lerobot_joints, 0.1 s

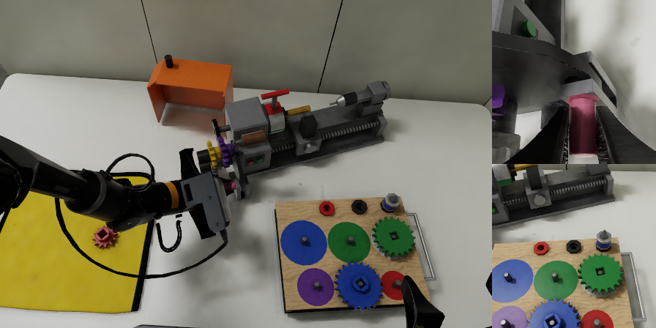R joints 6 0 -28 3 61 -2, 117 -285 267, 86 13 -50, 11 -99 -7, 100. L joints -36 119 -43 24 -36 20, 333 6 58, 49 -65 -59, -87 -32 -37, 14. Camera 6 -54 708, 51 3 -86, 6 -100 0
{"right_j1.pos": 5.5, "right_j2.pos": -0.3, "right_j3.pos": -27.6, "right_j4.pos": 3.5, "right_j5.pos": 61.3, "right_j6.pos": -1.5, "right_grip.pos": 100, "left_j1.pos": -35.8, "left_j2.pos": 118.7, "left_j3.pos": -43.2, "left_j4.pos": 23.7, "left_j5.pos": -36.3, "left_j6.pos": 20.3, "left_grip.pos": 14}

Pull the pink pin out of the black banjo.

{"right_j1.pos": 5.5, "right_j2.pos": -0.3, "right_j3.pos": -27.6, "right_j4.pos": 3.5, "right_j5.pos": 61.3, "right_j6.pos": -1.5, "right_grip.pos": 100, "left_j1.pos": -33.0, "left_j2.pos": 117.3, "left_j3.pos": -38.6, "left_j4.pos": 25.8, "left_j5.pos": -39.4, "left_j6.pos": 20.6, "left_grip.pos": 0}
